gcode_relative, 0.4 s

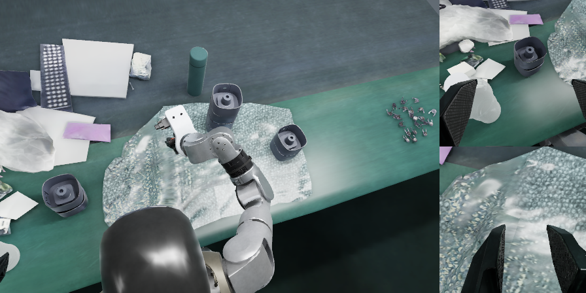R 361 -114 125, 60 13 -79, 22 -98 1, 34. L 162 283 272, 76 -29 -58, -35 -94 1, 82. Camera 2 -4 865, 37 -26 -89, -32 -94 14

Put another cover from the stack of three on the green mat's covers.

T1 G91 G1 X-9.6 Y-47.1 Z-0.8 A0.0 B-0.1 C-6.7 S34.0
